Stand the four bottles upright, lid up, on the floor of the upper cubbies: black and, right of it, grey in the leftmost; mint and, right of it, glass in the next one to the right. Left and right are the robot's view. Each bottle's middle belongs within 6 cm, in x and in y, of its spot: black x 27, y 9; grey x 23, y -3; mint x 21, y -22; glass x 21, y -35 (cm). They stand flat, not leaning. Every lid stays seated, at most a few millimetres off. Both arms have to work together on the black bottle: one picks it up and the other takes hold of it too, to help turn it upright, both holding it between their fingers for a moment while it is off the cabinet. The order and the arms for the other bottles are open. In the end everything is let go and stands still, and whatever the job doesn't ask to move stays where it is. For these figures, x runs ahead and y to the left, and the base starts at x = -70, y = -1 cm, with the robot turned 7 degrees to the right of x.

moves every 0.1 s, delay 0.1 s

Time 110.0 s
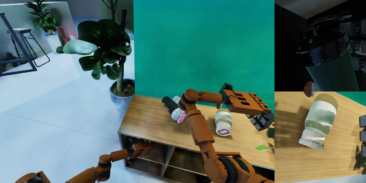C539 R630630362485596523448473581105e572619285 L496710368447504584578463551056e422635264 E500539

hold
hold
hold
hold
hold
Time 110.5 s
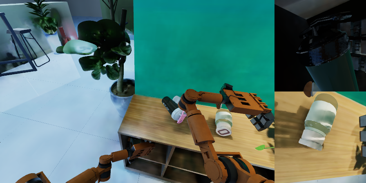C539 R630630362484596523448473581105e572619285 L496710368447504585578463551056e423635264 E500539

R498516502 L499500500500500500514
R495532504500501499500 L499499499500500500514
R494538502 L498500499500500501515
R496537501 L498501499500500501511
R497534501 L501500487
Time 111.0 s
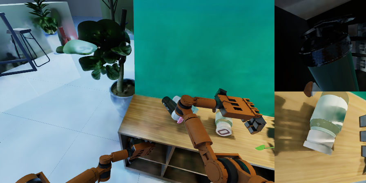C539 R628642364486596524449472581105e572620285 L496710368447503585578463550080e422635262 E500539

R498530500 L504499476
R501516498499501500468 L506500463
R503504497499502500468 L507500454
R503501498500502500486e508502503 L507500451
R502500499500501500481e509503503 L508500451
